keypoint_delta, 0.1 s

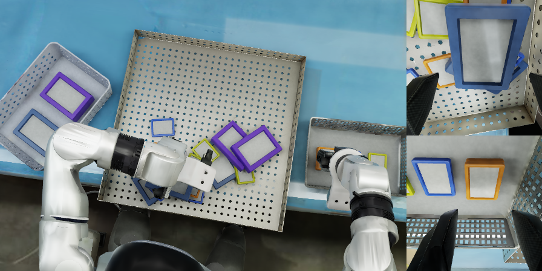R 277 901 131, 5 94 33, -99 1 11, 50. L -70 893 91, -9 99 -8, -33 -11 -94, 84. Camera 966, 0 98 19, 100 0 0

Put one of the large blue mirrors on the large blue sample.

R500500500505500499496500500 L501500499500499495505501502
